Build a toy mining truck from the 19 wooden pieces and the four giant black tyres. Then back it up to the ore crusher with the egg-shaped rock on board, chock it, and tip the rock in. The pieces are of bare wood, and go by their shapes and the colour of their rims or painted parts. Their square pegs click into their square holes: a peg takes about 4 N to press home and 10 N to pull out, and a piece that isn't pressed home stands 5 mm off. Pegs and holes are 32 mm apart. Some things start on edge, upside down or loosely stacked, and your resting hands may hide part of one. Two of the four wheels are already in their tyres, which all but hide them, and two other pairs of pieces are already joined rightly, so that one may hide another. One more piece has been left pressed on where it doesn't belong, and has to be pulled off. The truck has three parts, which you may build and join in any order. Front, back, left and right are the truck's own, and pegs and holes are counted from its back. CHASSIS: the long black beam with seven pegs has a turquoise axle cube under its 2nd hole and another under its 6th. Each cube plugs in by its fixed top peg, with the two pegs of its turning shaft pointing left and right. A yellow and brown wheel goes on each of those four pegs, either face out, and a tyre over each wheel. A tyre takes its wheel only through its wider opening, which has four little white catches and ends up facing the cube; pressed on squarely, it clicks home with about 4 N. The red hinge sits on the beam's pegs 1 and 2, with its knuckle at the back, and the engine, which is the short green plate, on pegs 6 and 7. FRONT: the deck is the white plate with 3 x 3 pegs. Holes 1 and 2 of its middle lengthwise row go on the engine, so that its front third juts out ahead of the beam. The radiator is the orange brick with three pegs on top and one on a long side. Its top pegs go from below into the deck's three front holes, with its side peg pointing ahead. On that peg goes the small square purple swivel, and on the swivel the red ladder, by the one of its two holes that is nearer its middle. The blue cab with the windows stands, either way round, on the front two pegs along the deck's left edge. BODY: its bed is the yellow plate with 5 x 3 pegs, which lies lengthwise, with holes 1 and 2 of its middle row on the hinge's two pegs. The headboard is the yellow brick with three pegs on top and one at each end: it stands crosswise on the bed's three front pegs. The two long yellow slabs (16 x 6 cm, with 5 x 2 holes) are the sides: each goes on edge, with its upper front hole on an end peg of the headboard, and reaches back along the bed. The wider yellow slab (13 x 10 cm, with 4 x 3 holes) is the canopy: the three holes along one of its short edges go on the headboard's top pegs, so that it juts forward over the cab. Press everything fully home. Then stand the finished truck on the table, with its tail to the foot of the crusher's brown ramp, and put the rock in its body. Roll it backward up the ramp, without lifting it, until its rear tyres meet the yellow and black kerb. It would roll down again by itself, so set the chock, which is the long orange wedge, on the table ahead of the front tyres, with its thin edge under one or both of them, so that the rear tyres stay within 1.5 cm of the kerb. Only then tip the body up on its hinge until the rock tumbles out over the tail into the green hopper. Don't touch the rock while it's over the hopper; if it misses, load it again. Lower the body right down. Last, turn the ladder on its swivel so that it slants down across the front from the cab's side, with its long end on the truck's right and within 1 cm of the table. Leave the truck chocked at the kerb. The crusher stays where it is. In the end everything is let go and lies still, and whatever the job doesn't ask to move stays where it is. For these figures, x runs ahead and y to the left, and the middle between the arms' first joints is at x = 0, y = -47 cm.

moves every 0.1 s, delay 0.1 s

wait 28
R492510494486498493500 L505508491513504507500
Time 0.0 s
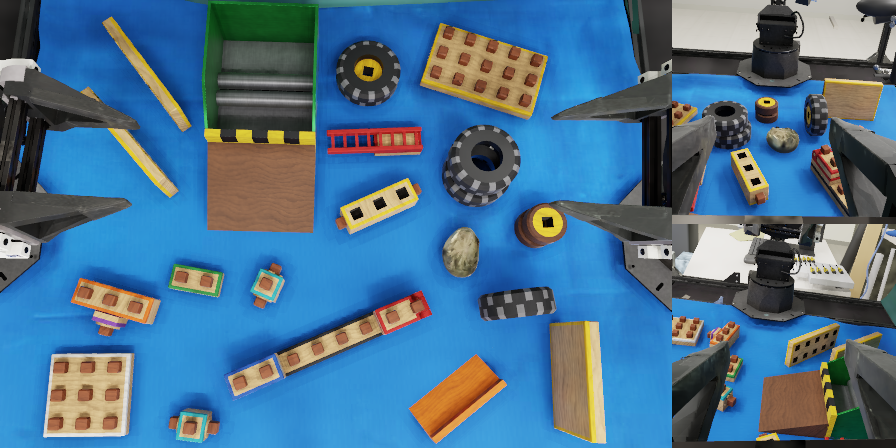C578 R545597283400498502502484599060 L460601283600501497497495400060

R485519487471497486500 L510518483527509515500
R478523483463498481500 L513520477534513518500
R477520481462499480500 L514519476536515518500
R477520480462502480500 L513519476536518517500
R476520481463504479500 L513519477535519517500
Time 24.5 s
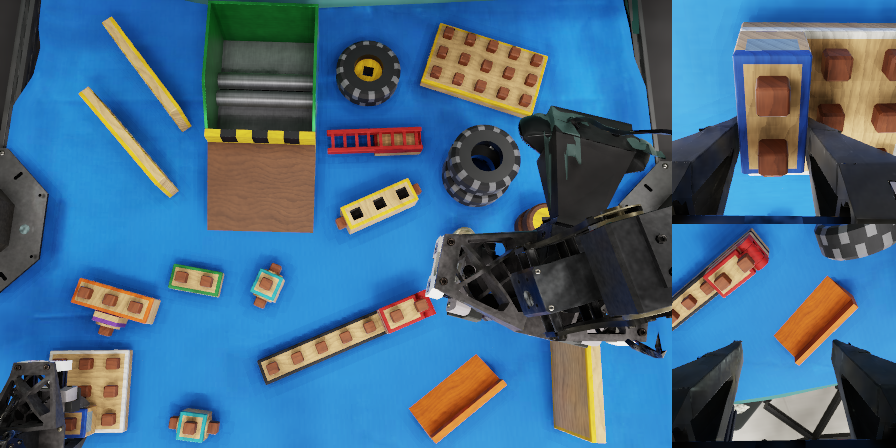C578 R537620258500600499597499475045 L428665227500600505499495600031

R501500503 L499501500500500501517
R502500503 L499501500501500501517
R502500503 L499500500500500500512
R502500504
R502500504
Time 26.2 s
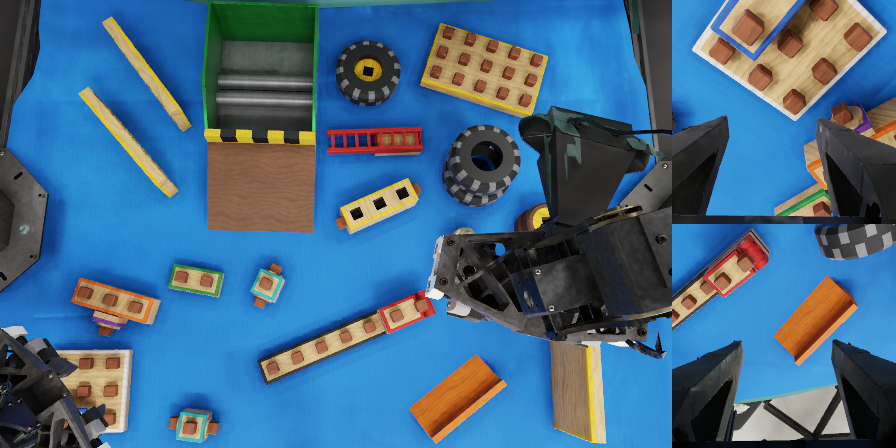C578 R537620258500600499597499475045 L435651238497600504426495567046

R501500503 L518497521498458498500
R501500504 L517498521498458499500
R502500504 L518498521498458498500
R502501504 L518498522498458498500
R502500504 L518497521498458498500
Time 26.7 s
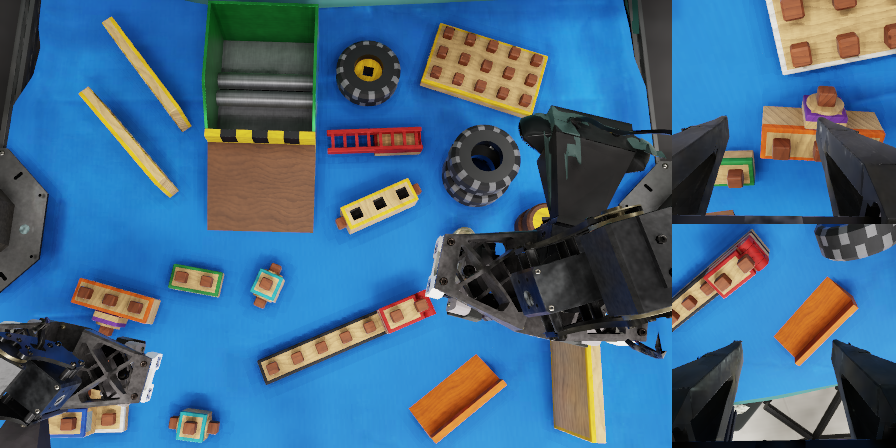C578 R537620258500600499597499475045 L442651249497600502400497500046

R502500503 L518497521498459498500
R501500503 L519496520498459498500
R501500503 L519497521498458498500
R501500503 L520497520498458498500
R501499503 L521497521499458498500
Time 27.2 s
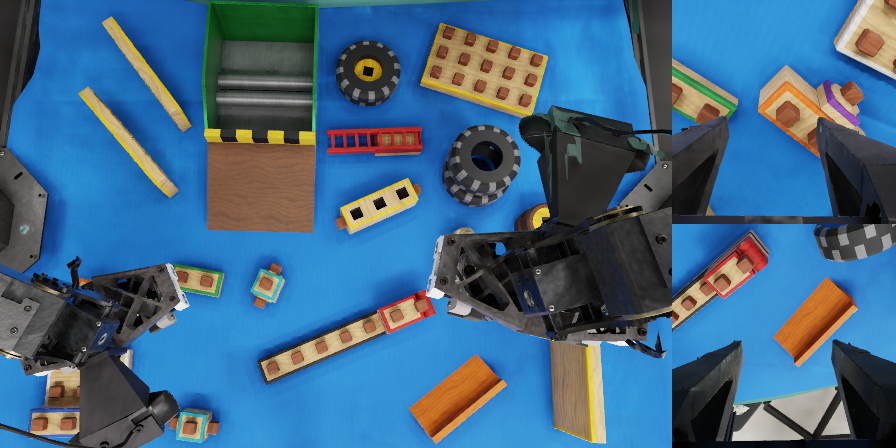C578 R537620258501600499597499475045 L447651257498600500417498444046

R502499502 L522496520498458498500
R501500503 L523496520498458498500
R501500503 L524496520499459497500
R501500503 L522506517499465497500
R502500503 L519517514499472498500
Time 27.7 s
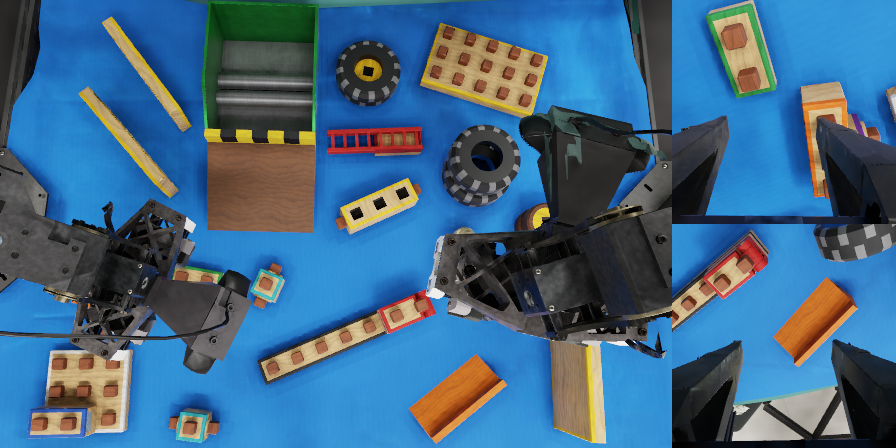C578 R537620258501600499597499475045 L454652266499600499468498405046

R501499503 L514527509499484498500
R501500503 L508533505500493498500
R501500503 L503522502
R501499503 L502510502
R501500502 L501503501
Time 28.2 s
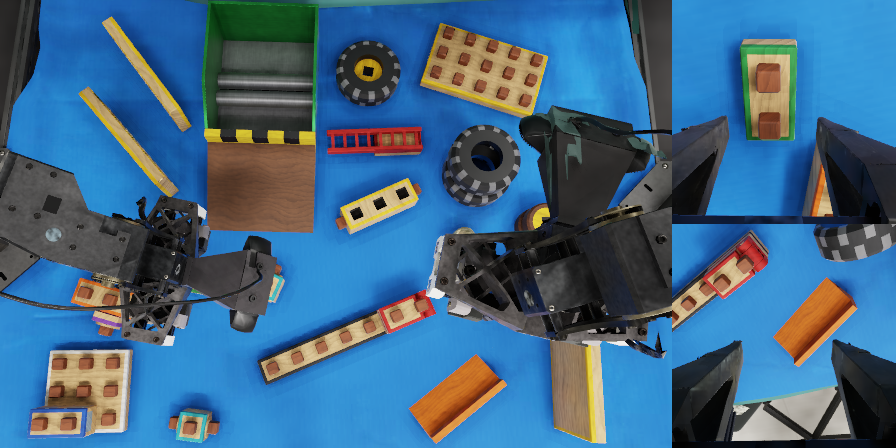C578 R537620258501600499597499475045 L457662267501600498482498402046

R501500503 L503499500
R501499503 L502500501
R501500503 L502500501
R501500503 L503500501
R501500503 L503499501
R501499502 L502500501
R501500503 L503498501
R501500503
R501500502 L503499501
R501499503 L503498501
R501499503 L502499501
R501499503 L503499502
R502500503 L502500501
R501500503 L503499501
R501500503 L503499501
R501500503 L503498501500500500500
R501500503 L502498502
R501500503 L504498501
R501500503 L505498502
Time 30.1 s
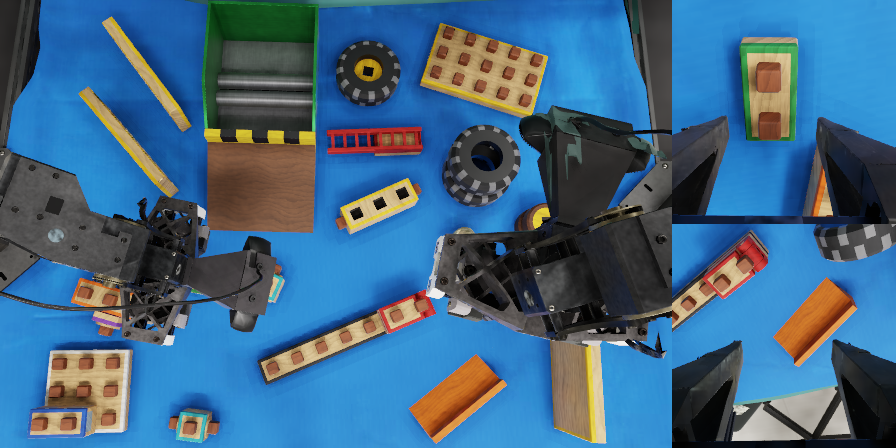C578 R537620258501600499597499475045 L456662268500600499482499402046

R501499503 L505497501
R501500503 L506496501
R501499503 L506497502
R501500503 L506497501
R501500503 L505498501
R501500502 L505498500
R501500503 L505497500
R501500503 L505498500
R501499504 L505497500
R501499502 L505497500
R501500502 L505498500
R501501503 L504498501
R500499502 L503499501
R501500502 L504498500
R501500502 L505498501
R501500503 L505497500
L505498499
L504498501
R501501502 L504498500
R500500503 L504498500
R500500502 L505497501
L504498500
L504498500
L504498500
L504498499
L504498500
L507506501
L509511500
L508513502
L506511501
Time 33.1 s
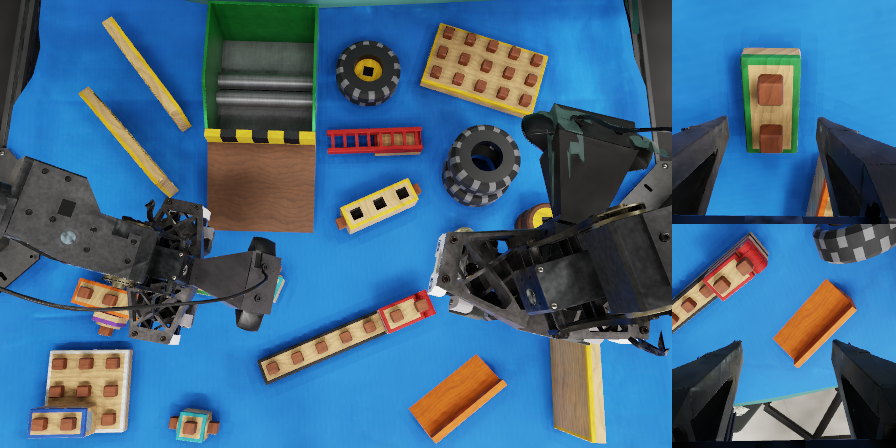C578 R538620259501600499597499475045 L458666268500600499482499402046

L505509501
L503509500
L502508501
L500509501
L499507502
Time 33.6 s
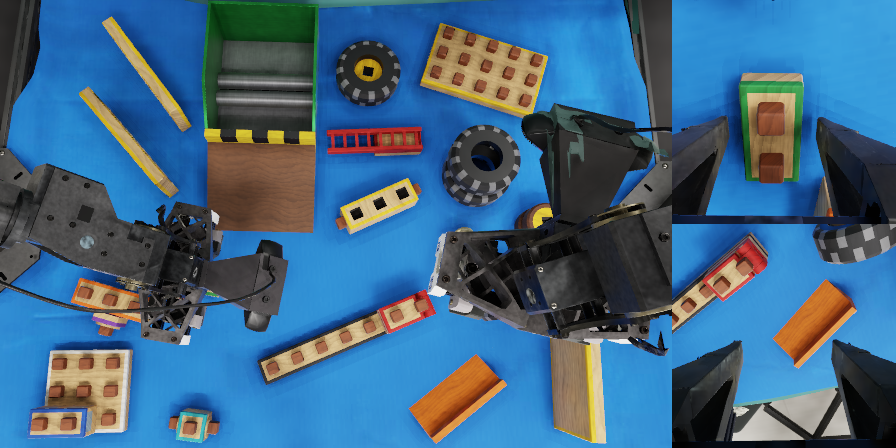C578 R538620259501600499597499475045 L459669267501600498482498402046

L499505502
L498503502
L496502501
L494503501
L495502501501501499471
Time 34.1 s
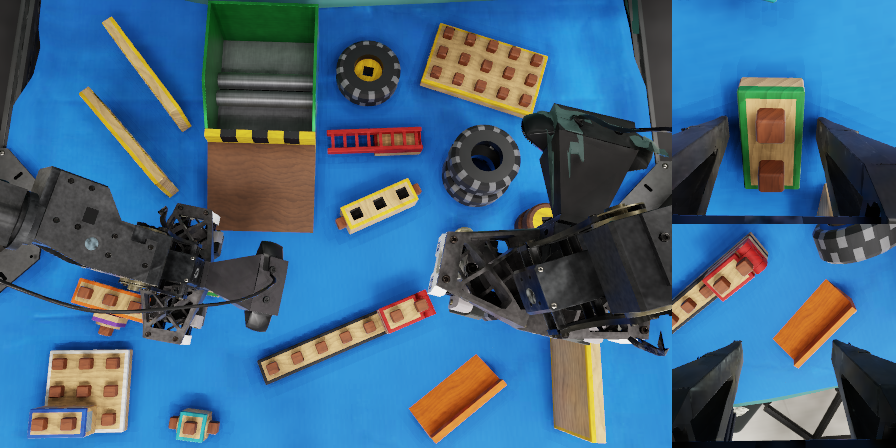C578 R538620259501600499597499474045 L459671268500600498482499402046

L498500500500501499471
L499499500500500499483
L499498500500500499487
L500499499500500499487
L499498499500500499487
hold
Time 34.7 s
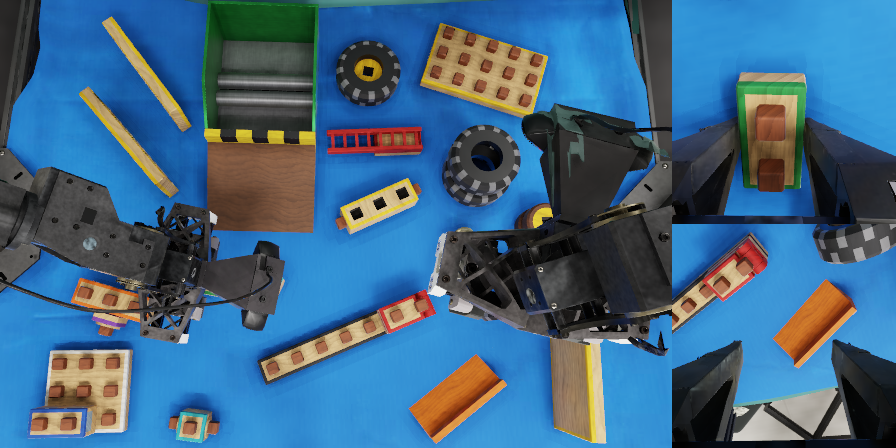C578 R538620259501600499597499474045 L458671268501600499482499402031

hold
hold
L498498500
L500498499
hold
hold
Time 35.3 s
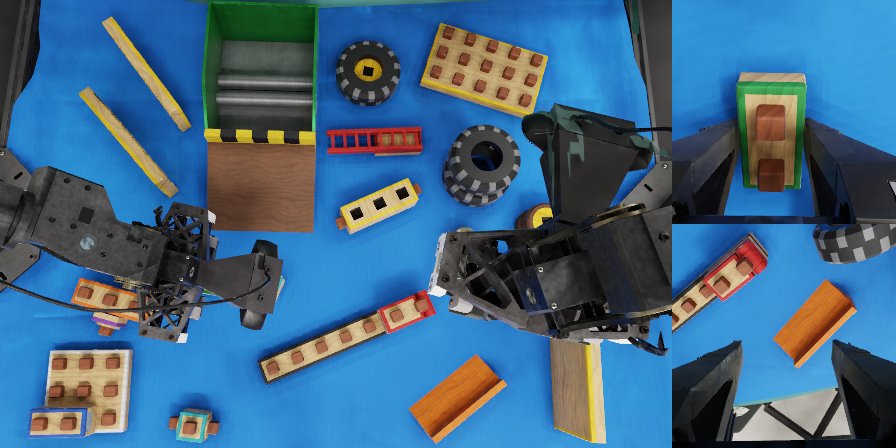C578 R538620259501600499597499474045 L458670268501600499482499402031

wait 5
L503481500
L504462501
L517457490499494500490
L528460480499488499490
L541473468498481498490
L546485461498478498490
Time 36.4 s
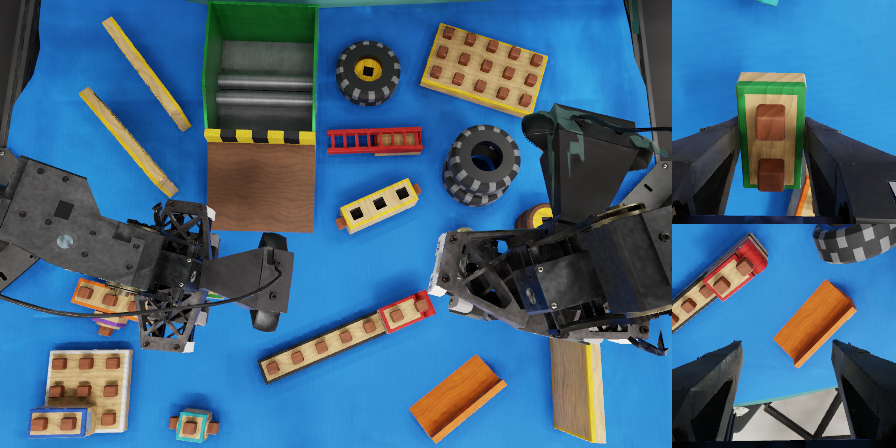C578 R538620259501600499597499474045 L465656263502600499497499400030

L549492457498477498490
L551493457498476499490
L548496459498477499490
L545502463498478499490
L530511477499487499490
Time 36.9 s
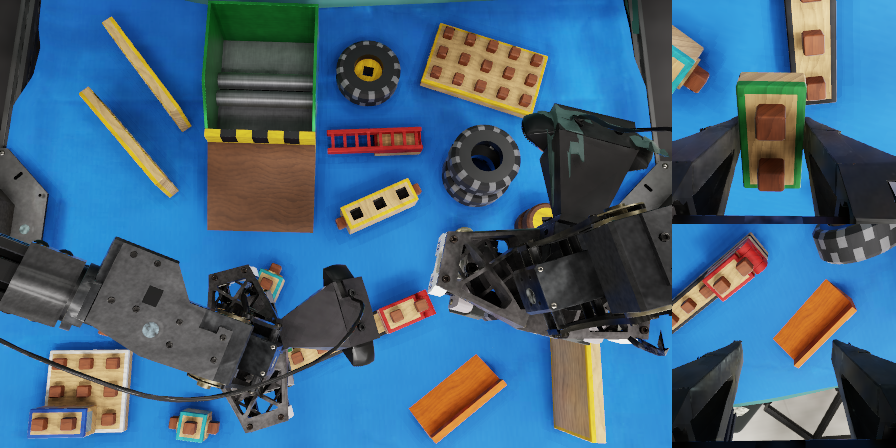C578 R538620259501600499597499474045 L485654245505600498535496406030

L516521488500496499490
L508516497
L505507499
L504502500
L502501500
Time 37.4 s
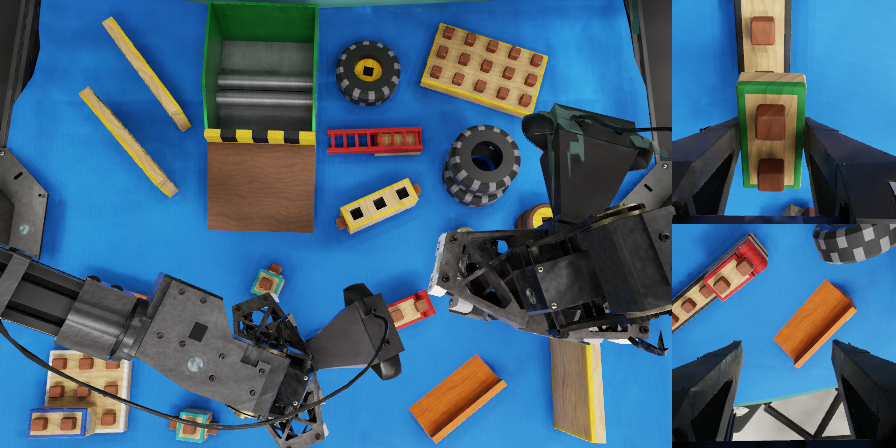C578 R538620259501600499597499474045 L489659242506600497538495408030

L502502500
L503501500
L503501501
L502501500
L502501500
L502501500
L503500500
L503501500
L502501500
L502501501
L502500500
L501504501
L501506501500500501490
L500509502
L499509502501500503490
L499509502
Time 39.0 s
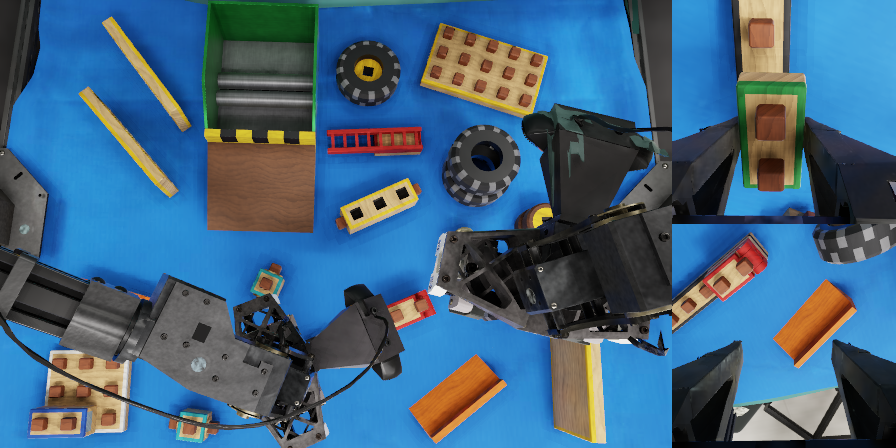C578 R538620259501600499597499474045 L489661241505600498538496408030

L498509502501500503490
L499506502
L500504502
L501502501
L501502502
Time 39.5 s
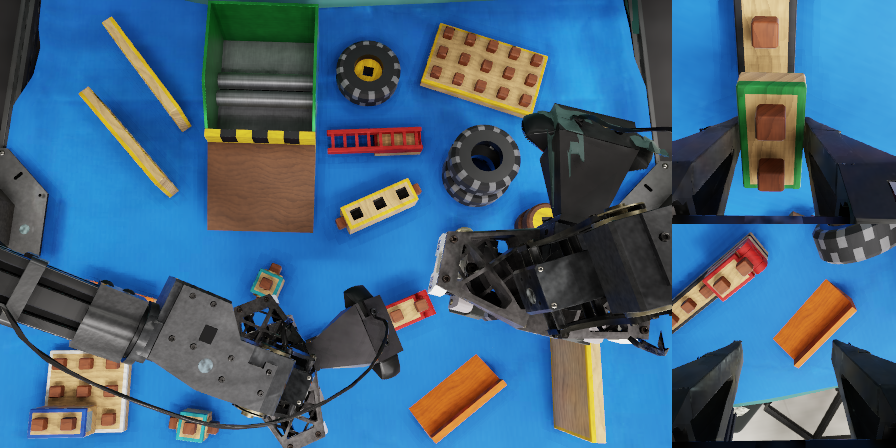C578 R538620259501600499597499474045 L488663242503600498539497408030

L502501501
L501502501
L502501502
L502502501
L502502501
L502501501
L502500502
L502498501
L503498501
L502499501
L503498501
L502500502
L502499501
L503499501
L503498501
L502500502501500499490
L500503505502500500490
L499505503502500501490
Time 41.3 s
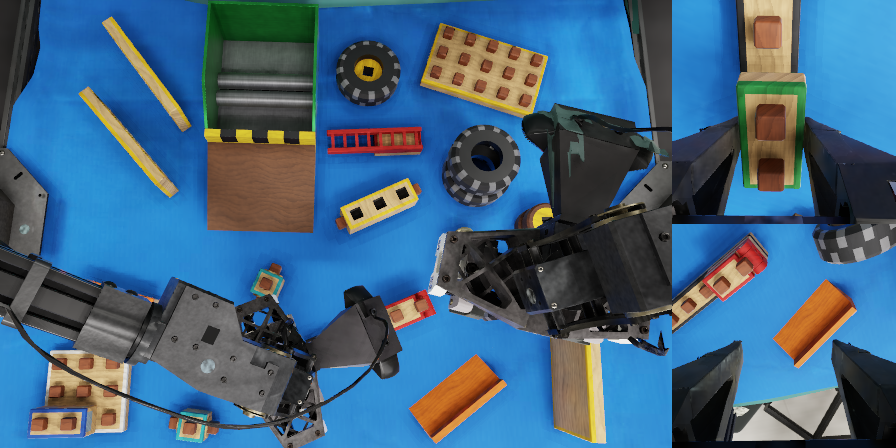C578 R538620259501600499597499474045 L488663242503600499538498408030

L497509503
L498509502501500502490
L497511502502500503490
L497510503502500503490
L497509503
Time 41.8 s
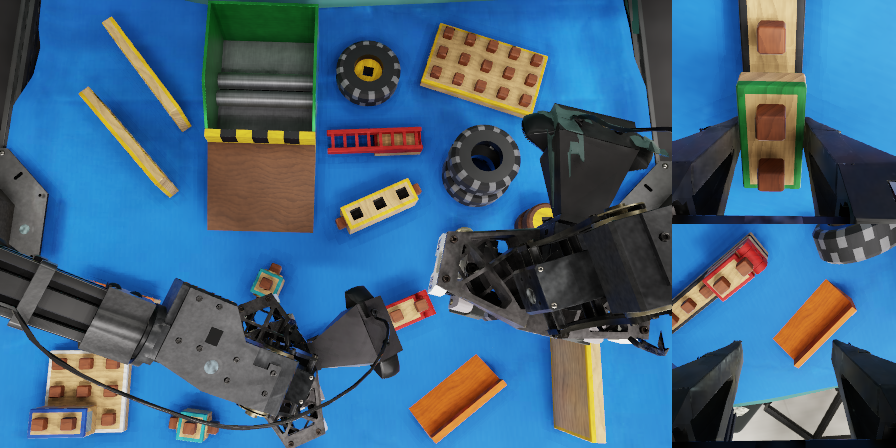C578 R538620259501600499597499474045 L488664242501600500538500408030

L496510502
L498509502
L498515503501500501490
L498522502500500500490
L498529503
L496534503500500500490
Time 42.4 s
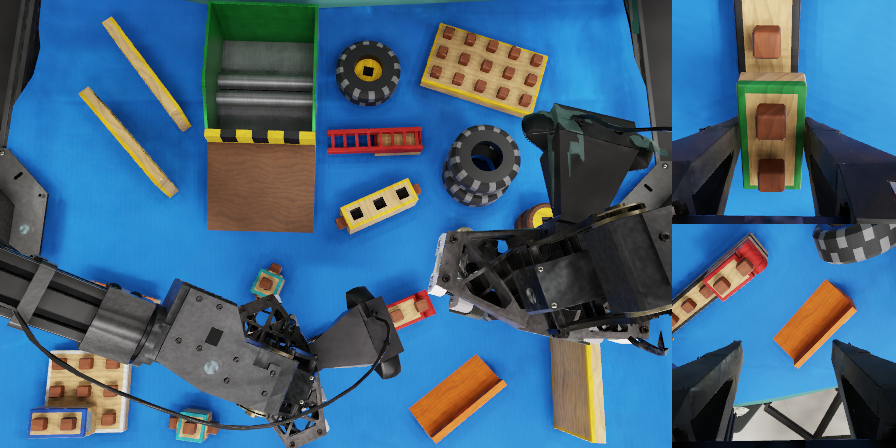C578 R538620259501600499597499474045 L489665242505600499538497408031

L493531504
L490527505502499504488
L488526507502500505489
L489522506502500505489
L490515506502500505490
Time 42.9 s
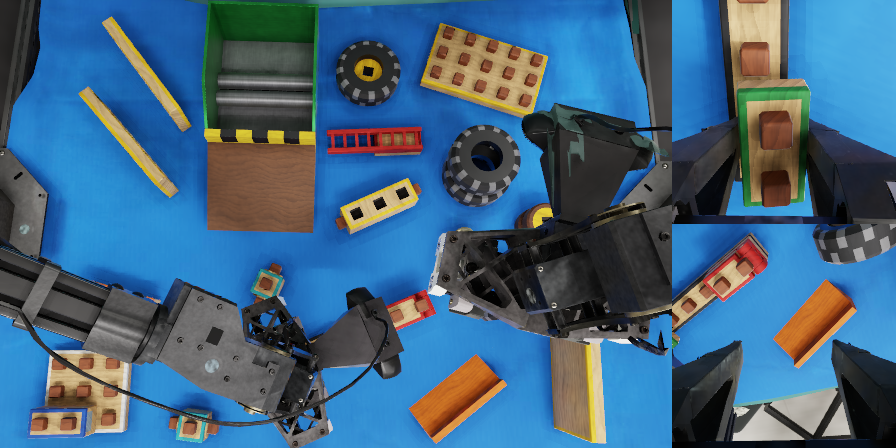C578 R538620259501600499597499474045 L490667241508600498538495408029

L491508506502499505490
L492501505502499506490
L493496504502500505490
L495497504501500504490
L499499502
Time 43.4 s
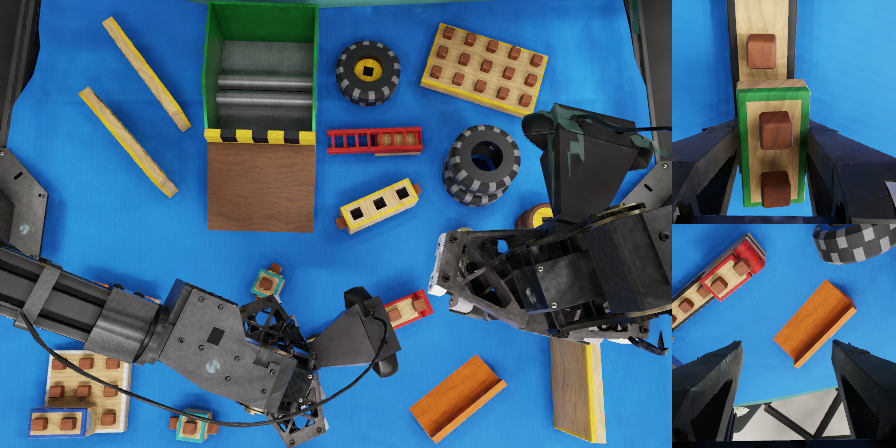C578 R538620259501600499597499474045 L488667242502600499538499408028

L501498501
L502499502
L502499503
L502498502
L502498502
L503499500
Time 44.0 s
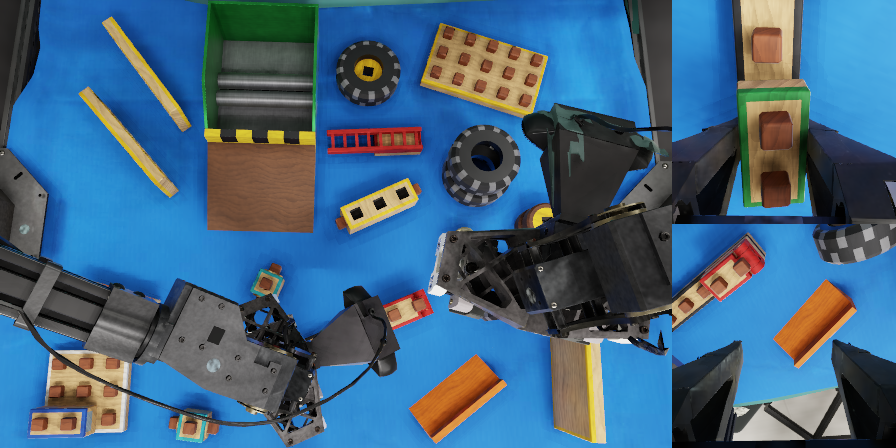C578 R538620259501600499597499474045 L487666243501600499538499408028

L502499501
L502498500
L503499500
hold
L502499501
L502490501
L502481500
L503474501
L504467500
L503478499
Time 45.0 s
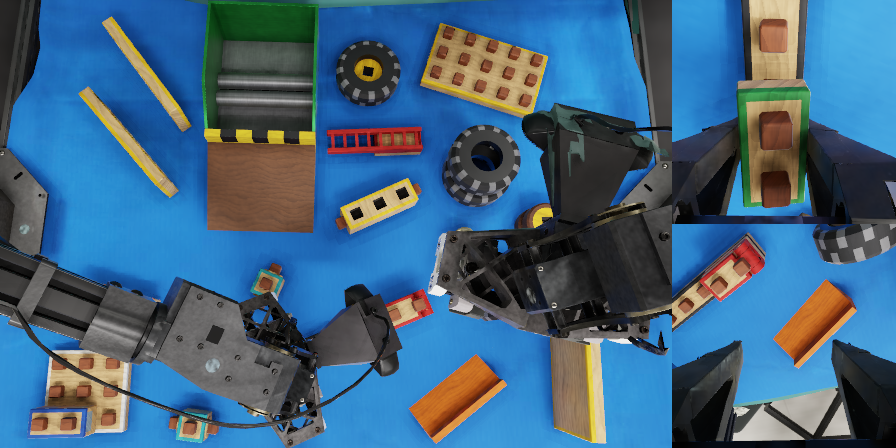C578 R538620259501600499597499474045 L487662243500600500538500408028

L504490499
L504498499
L504501500
L503503500
L501504500
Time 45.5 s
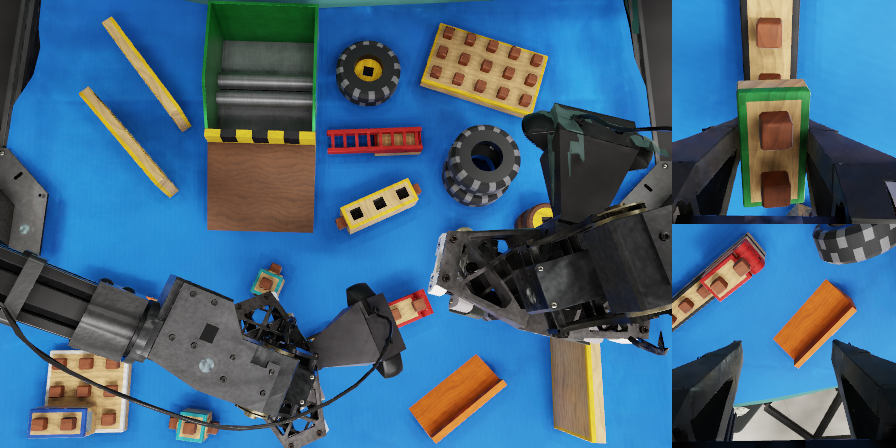C578 R538620259501600499597499474045 L488660242502600499538498408028

L499504501
L498503501
L498503501
L498503502
L499502502
L498503501
L499503502
L498502501
hold
L499502501
L499502501
L498502501
L499502502
L498502501
L499502501
L499502502
L498502501
L499502500
L498506501499500497490
L497509501497500495490
L498507501496500493490
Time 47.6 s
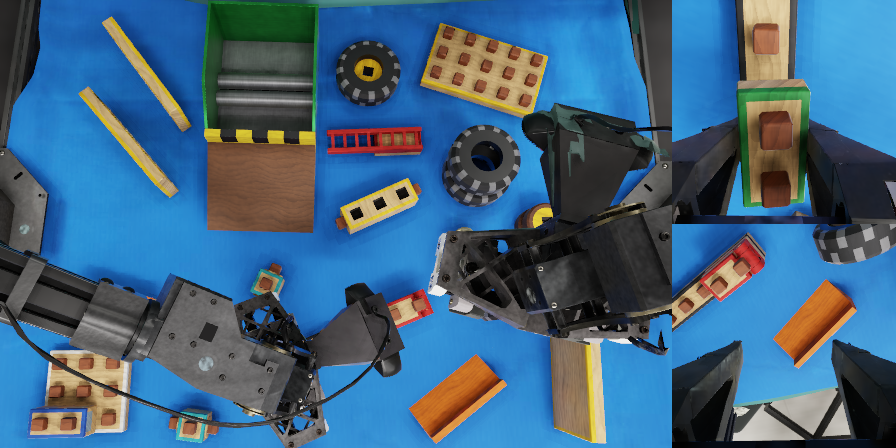C578 R538620259501600499597499474045 L488664242504600498538497408028

L500502501495500491490
L500501500495500491490
L499502501495500491490
L499499500497500494490
L500496499498500496490
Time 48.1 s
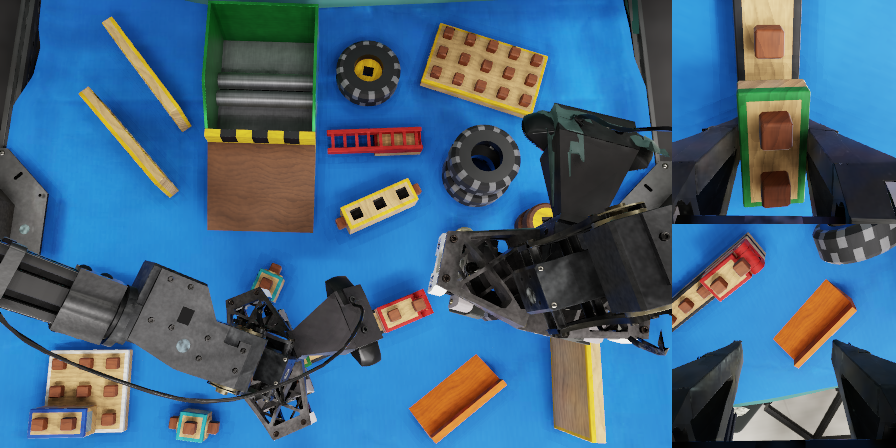C578 R538620259501600499597499474045 L487667243514599492537487408028

L500496500
L500496501
L500496500
L500496501
L501495501
L500495501
L499496501
L501495501
L500496501
L501495501
L500496500
L500496501
L501496501
L501495500
L500499500
L500501501500500500490
L499504501501501501490
L498507502
L499506501
L498506502
L498506501
L498506502
L498512500
L498520502
L496525503500500500490
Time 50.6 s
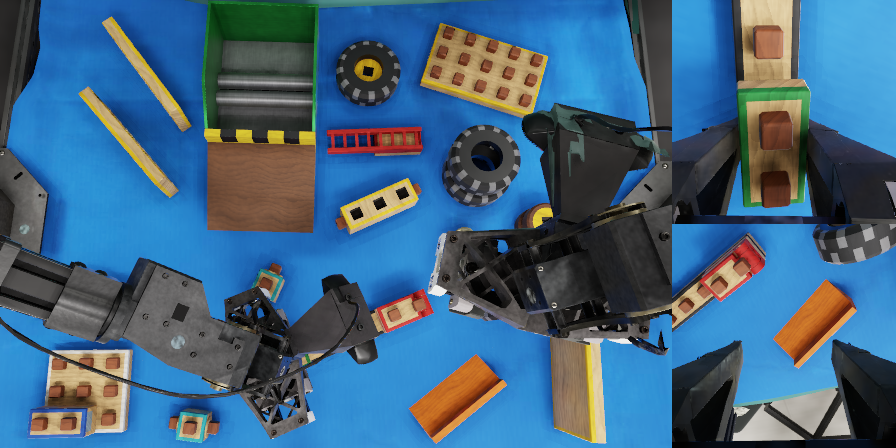C578 R538620259501600499597499474045 L487667242516598491537485408028

L496530503
L500500500500500500490
L500500500
L499499501
hold
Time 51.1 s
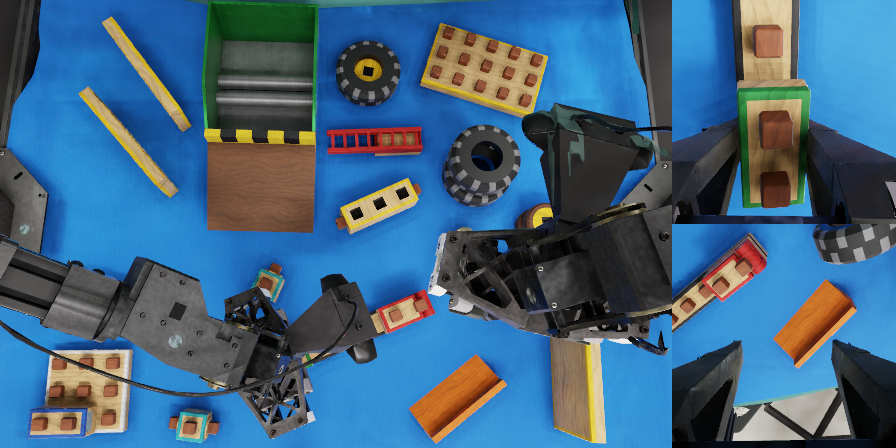C578 R538620259501600499597499474045 L487667242517598491537485408028

hold
L502499499
L503499499
L502499499
L501501500
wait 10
L501494501
L498489500
L499482501
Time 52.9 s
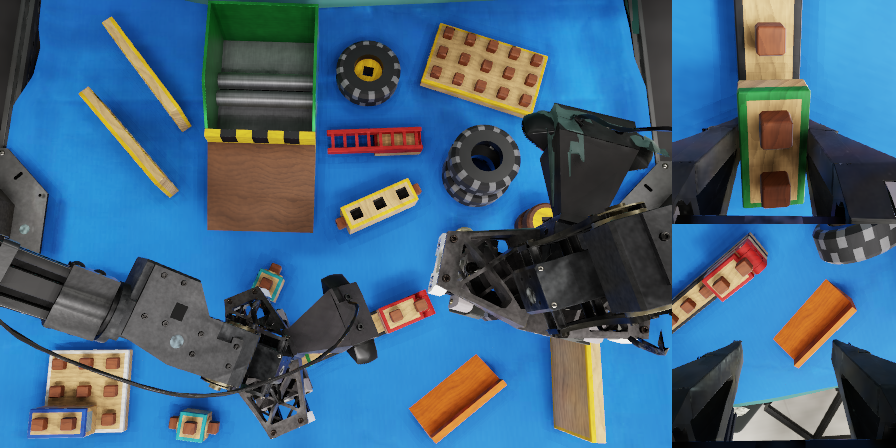C578 R538620259501600499597499474045 L487667242515598491537486408028

L499477501500500500490
L501483500
L501492500
L501497501
L501501500
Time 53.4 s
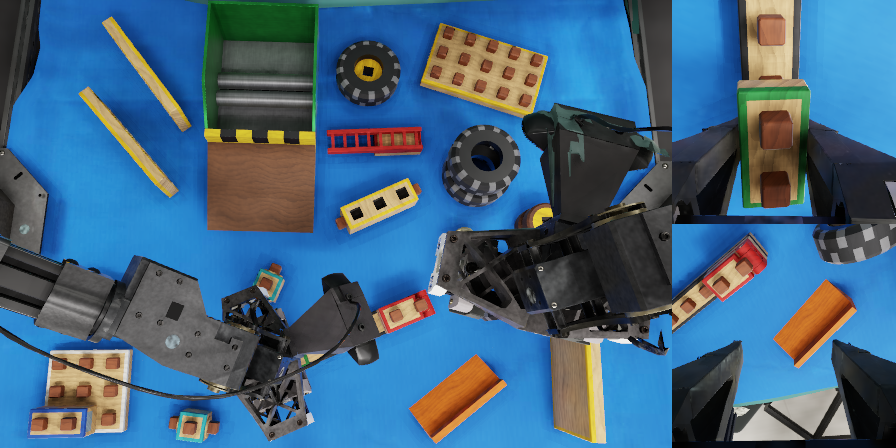C578 R538620259501600499597499474045 L487664242515598491537486408028

L499504500
L498504501
L497504502
L496503503
L494504502
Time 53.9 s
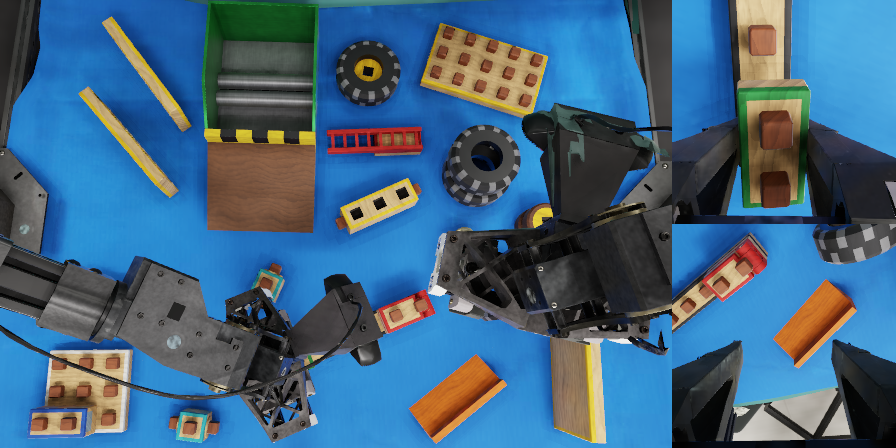C578 R538620259501600499597499474045 L488664242517598491537485408028

L495502502
L496501502
L495502502
L496502503
L495502503
L495502502
L496502503
L495502502
L495502502
L496502503
L495502503
L496501502
L495503502
L495502502
L495502502
L496502503
L496501503
L496501503
L494503502
L495506502501499502490
L496508503501499503490
L496510502501499503490
L496510502501499503490
L496509502501500503490
L496510502501500503490
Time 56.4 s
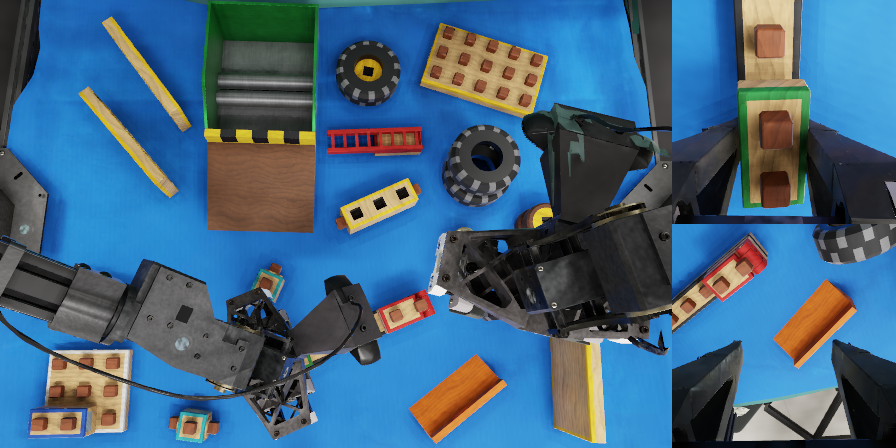C578 R538620259501600499597499474045 L487667242514599492538487408028

L495509503501499503490
L496510503501499503490
L496510502
L495510503
L495515502501500501490
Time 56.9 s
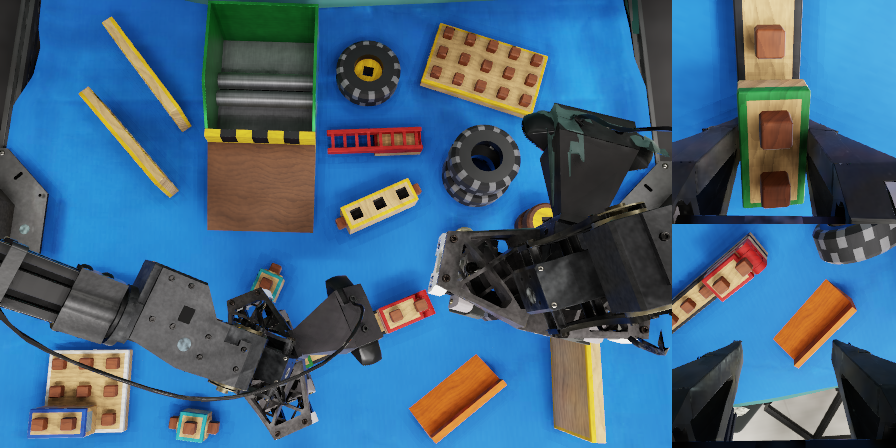C578 R538620259501600499597499474045 L487667242514599492538487408028

L494522503501500500490
L491528504502500500490
L489534504502500500490
L488534505503500502490
L488534505503500504490
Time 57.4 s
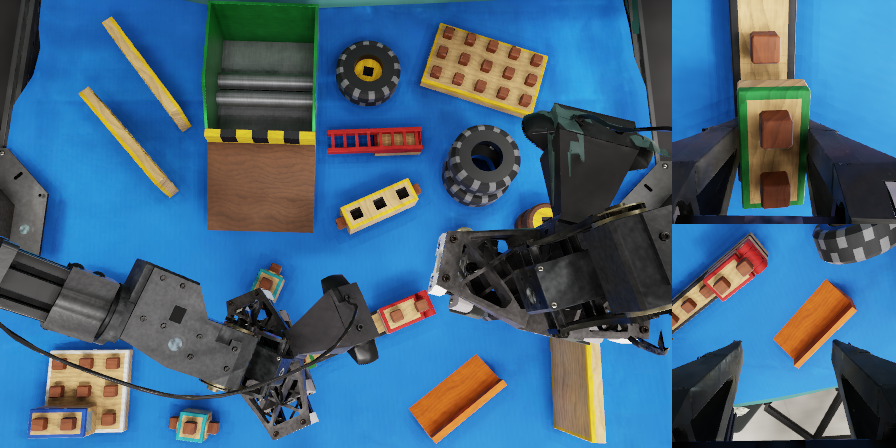C578 R538620259501600499597499474045 L489667242521597491538484409028

L488534504503501505490
L488535504503501506490
L489528505503500506490
L490520504502500506490
L490513503502501506490
L491508504502500506490
L491508503502500505490
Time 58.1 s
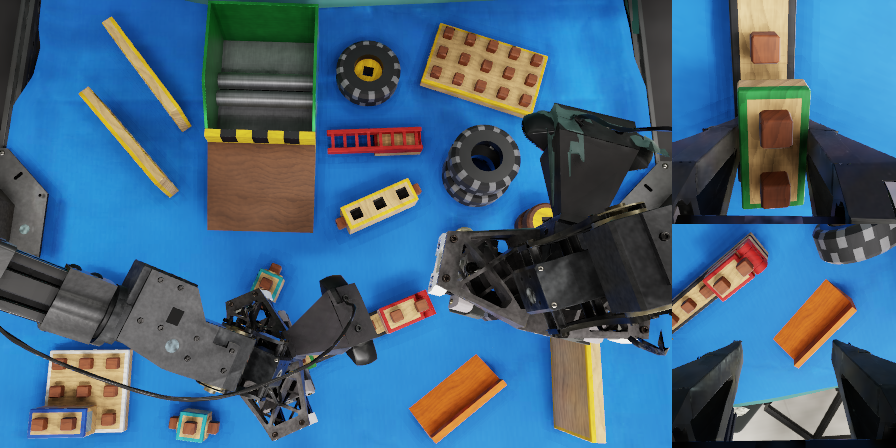C578 R538620259501600499597499474045 L489667242520598492538485409028

L491509503502501505490
L491510504502500504490
L491510504502500504490
L491510504502500504490
L490509504502500504490
L491510504502500504490
L491510504502500504490
L490510503502500504490
L491510504502501504490
L490510503501501504490
L491509503501500504490
L491510504502500504490
L490510504502500504490
L491502504502500504490
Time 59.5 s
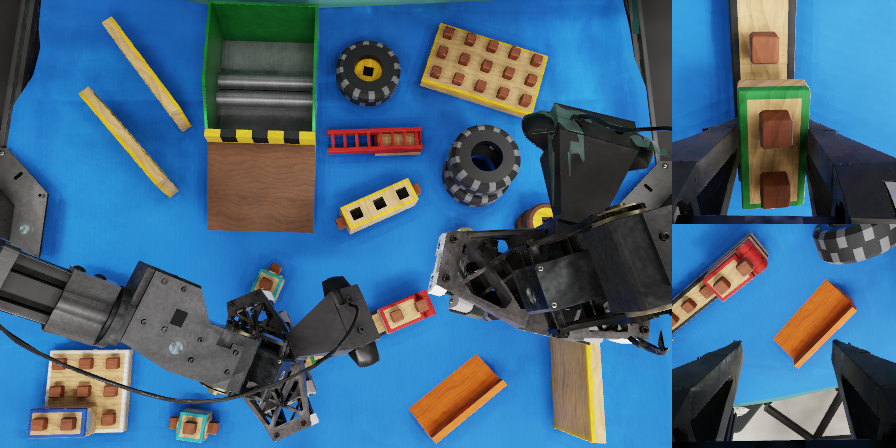C578 R538620259501600499597499474045 L489667242519598492538485408028

L491493504502500504490
L492486503501500503490
L494480501
L498485500
L500490499
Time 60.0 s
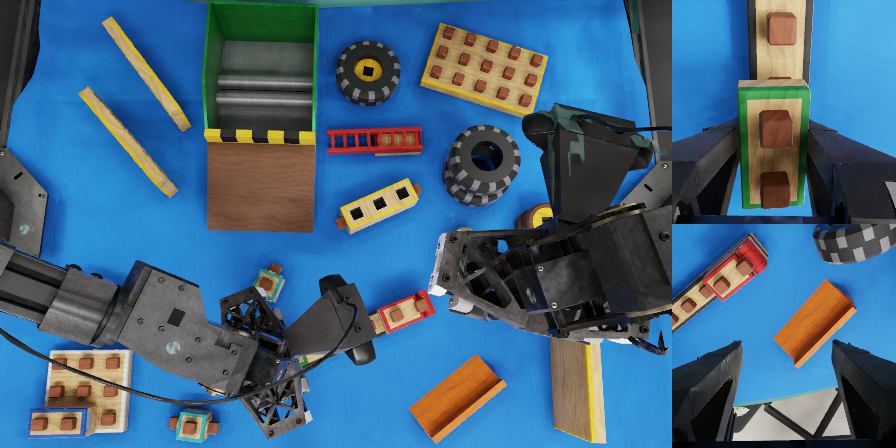C578 R538620259501600499597499474045 L486665243514599494538489408028

L501497499
L501500500
L499504500
L497504500
L496503501
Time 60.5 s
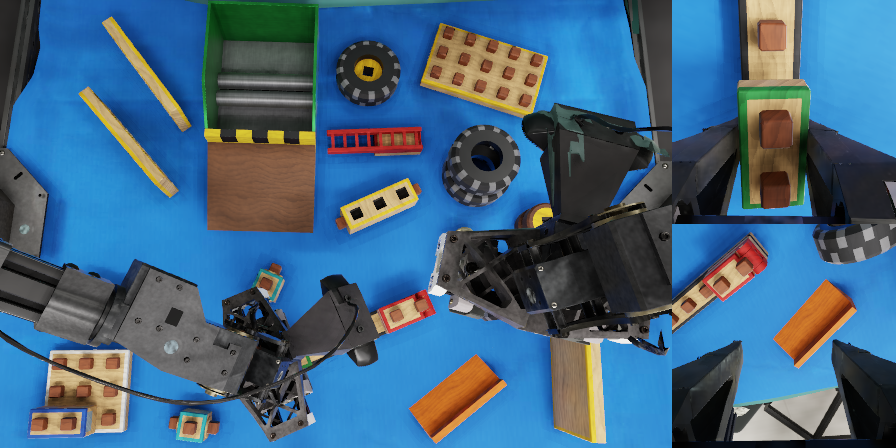C578 R538620259501600499597499474045 L488665242517598493538487408028

L495504502
L494504501
L494503502
L494503502
L494503502
L494503502
L495503502
L494503502
L494503501
L494502502
L495502502
L494502502
L495502501
L494503501
L496502501
L496502501
